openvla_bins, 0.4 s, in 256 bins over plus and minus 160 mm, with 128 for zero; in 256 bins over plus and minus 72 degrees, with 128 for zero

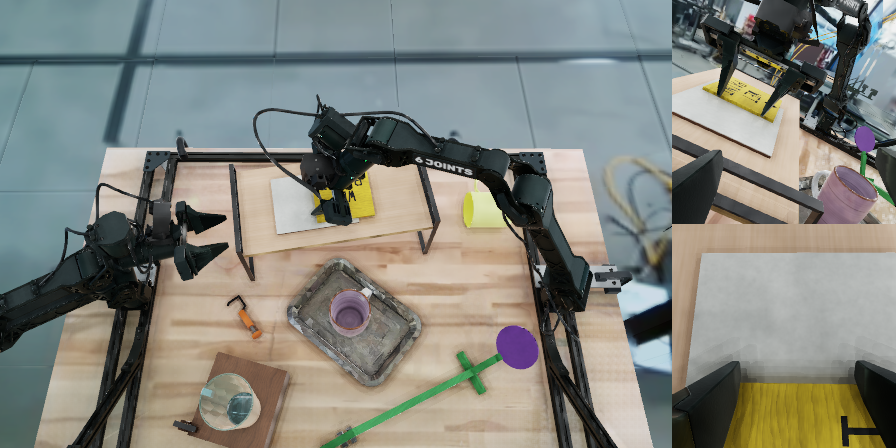R -45 -53 1025, -57 44 69, -17 -89 42, 61. L -219 16 948, 96 -24 11, 24 59 -77, 81. Camera 1072, -1 -43 -91

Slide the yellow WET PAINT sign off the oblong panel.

133 128 129 128 130 127 190 128 128 128 128 128 128 255
